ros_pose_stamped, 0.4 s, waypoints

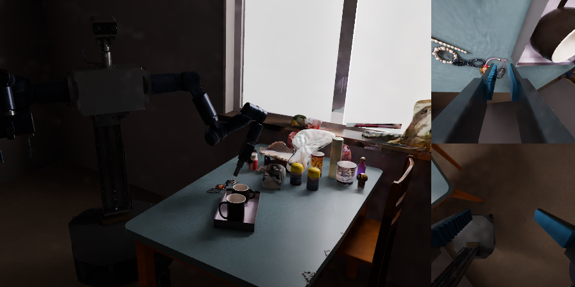R 379 -419 318, 28 2 -96, -2 -100 -3, 92. L 432 504 93, 7 -48 -88, 87 -39 29, 16. Base. Camera 1916 -296 862, -85 40 -34, 42 91 0
right_pose: {position: {x: 0.3794, y: -0.4194, z: 0.3177}, orientation: {x: -0.990, y: 0.011, z: -0.141, w: 0.014}}
right_gripper: {position: 0.0916}
left_pose: {position: {x: 0.4320, y: 0.5040, z: 0.0933}, orientation: {x: 0.829, y: 0.501, z: -0.095, w: 0.231}}
left_gripper: {position: 0.0165}
base: {forward: 0.0000, left: 0.0000, turn_left: 0.000}

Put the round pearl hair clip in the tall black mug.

right_pose: {position: {x: 0.3796, y: -0.4197, z: 0.3180}, orientation: {x: -0.990, y: 0.017, z: -0.139, w: 0.016}}
left_pose: {position: {x: 0.3348, y: 0.5273, z: 0.0613}, orientation: {x: 0.684, y: 0.666, z: -0.202, w: 0.217}}
left_gripper: {position: 0.0150}
base: {forward: 0.0000, left: 0.0000, turn_left: 0.002}
